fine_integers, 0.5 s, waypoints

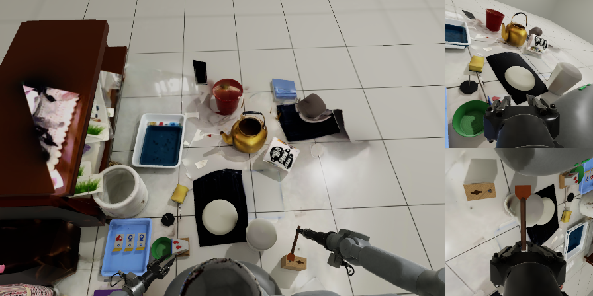R 301 -342 341, 40 37 -84, 20 86 48, 12. L 232 229 214, 62 -54 -57, -43 -84 34, 37. Camera 66 -1 1542, 48 -2 -88, -4 -100 0
30146,-34218,34137,4175,26788,6356,1173,23164,22927,21399,23837,-3630,10610,3670

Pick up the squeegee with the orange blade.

38425,-15290,34525,-1693,23144,10133,0,35897,9150,28251,21003,-4984,10415,3650
